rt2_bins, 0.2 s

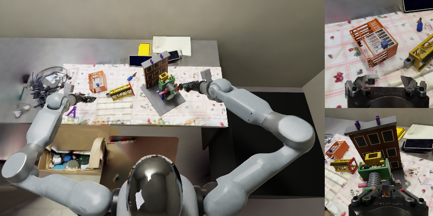R 610 -138 221, 51 51 -69, 50 -83 -24, 15. L 628 429 81, 55 -23 -81, -34 -94 4, 79. Camera -1 -19 1221, 43 -1 -90, -2 -100 0

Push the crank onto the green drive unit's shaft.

0 128 128 128 128 128 128 255 127 137 124 130 132 132 55
